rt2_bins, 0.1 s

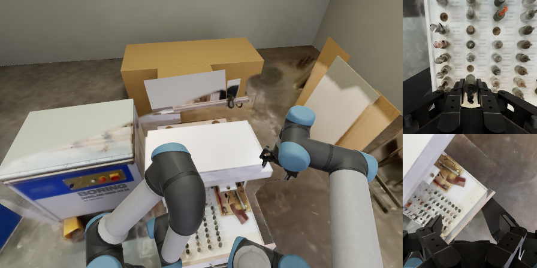R 327 -301 313, -3 0 -100, -64 -77 2, 85. L 241 75 -152, 0 1 -100, 17 -99 -1, 17. Camera -102 -1 987, 69 -1 -73, -1 -100 0

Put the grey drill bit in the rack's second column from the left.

0 128 128 128 128 128 128 0 128 128 121 128 128 128 255
